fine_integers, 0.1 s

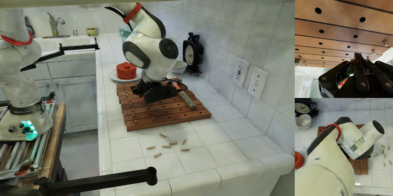R 487 -46 59, -14 60 -79, -97 -23 0, 4. Camera 344 -796 500, 19 83 -52, 97 -23 0
48695,-4648,5912,-20726,16371,7129,404

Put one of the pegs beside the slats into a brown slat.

50433,-4807,4653,-20711,16439,7085,31
